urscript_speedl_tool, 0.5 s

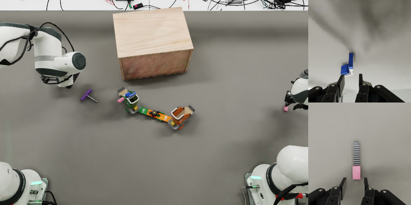R 680 974 410, 2 100 3, 89 -1 -45, 36. L -525 963 580, -71 66 25, -34 0 -94, 30. Camera 1028, 2 92 40, 100 -2 0

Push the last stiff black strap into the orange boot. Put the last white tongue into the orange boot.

speedl(in_tool([-0.001, 0.000, 0.034, 0.00, 0.00, -0.01]), a=5) # right
rq_move(153) # right
speedl(in_tool([0.015, 0.000, 0.030, 0.00, 0.00, 0.02]), a=5) # left
rq_move(169) # left
